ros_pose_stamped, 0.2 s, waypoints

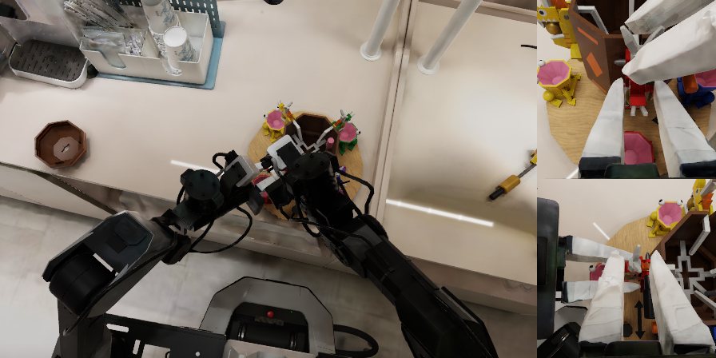R 410 50 202, 58 50 -64, 70 -71 8, 18. L 408 56 156, 67 -68 -31, -71 -71 1, 26. Camera 164 24 935, 27 5 -96, 17 -99 0
right_pose: {position: {x: 0.4104, y: 0.0499, z: 0.2019}, orientation: {x: -0.832, y: -0.358, z: -0.405, w: 0.129}}
right_gripper: {position: 0.0181}
left_pose: {position: {x: 0.4081, y: 0.0557, z: 0.1558}, orientation: {x: 0.749, y: -0.307, z: 0.540, w: 0.230}}
left_gripper: {position: 0.0255}

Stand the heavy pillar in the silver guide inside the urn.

right_pose: {position: {x: 0.3963, y: 0.0371, z: 0.2204}, orientation: {x: -0.832, y: -0.359, z: -0.404, w: 0.126}}
right_gripper: {position: 0.0182}
left_pose: {position: {x: 0.3889, y: 0.0744, z: 0.1644}, orientation: {x: 0.752, y: -0.306, z: 0.537, w: 0.229}}
left_gripper: {position: 0.0270}
